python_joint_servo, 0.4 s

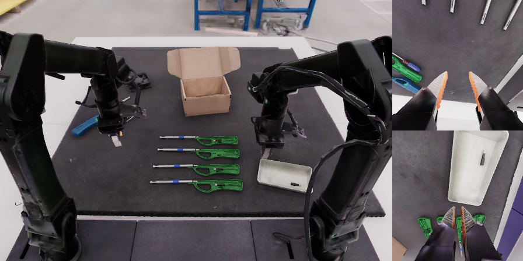R joints 21 97 60 -55 0 111, 265 -203 75, -4 -2 -100, -100 8 4, 13. L joints -10 102 71 -60 0 68, 311 223 98, -1 0 -100, -98 -17 1, 40. Camera -220 -7 623, 73 0 -69, 0 -100 -1
right.servo_j([0.373, 1.701, 1.041, -0.964, 0.007, 1.942])
right.gripper.move(0.013)
left.servo_j([-0.182, 1.774, 1.247, -1.042, -0.004, 1.190])
left.gripper.move(0.040)

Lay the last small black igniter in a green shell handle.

right.servo_j([0.190, 1.476, 0.801, -0.916, 0.006, 1.788])
right.gripper.move(0.017)
